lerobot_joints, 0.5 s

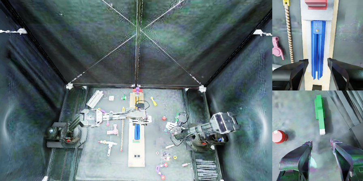R joints 7 -8 60 -37 59 149, 84 -305 57, 54 -20 -82, -39 -92 -4, 32. L joints 8 33 -30 1 90 -85, 68 -17 125, 1 9 -100, 4 -100 -9, 40. Camera -208 17 1216, 45 -1 -89, 2 -100 2
{"right_j1.pos": 7.5, "right_j2.pos": -8.0, "right_j3.pos": 60.0, "right_j4.pos": -36.8, "right_j5.pos": 59.4, "right_j6.pos": 148.7, "right_grip.pos": 53, "left_j1.pos": 8.1, "left_j2.pos": 33.4, "left_j3.pos": -30.0, "left_j4.pos": 1.4, "left_j5.pos": 90.3, "left_j6.pos": -85.1, "left_grip.pos": 66}

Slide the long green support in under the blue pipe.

{"right_j1.pos": 13.7, "right_j2.pos": -1.5, "right_j3.pos": 59.4, "right_j4.pos": -40.2, "right_j5.pos": 65.3, "right_j6.pos": 156.0, "right_grip.pos": 51, "left_j1.pos": 8.1, "left_j2.pos": 33.4, "left_j3.pos": -30.0, "left_j4.pos": 1.4, "left_j5.pos": 90.3, "left_j6.pos": -85.1, "left_grip.pos": 66}
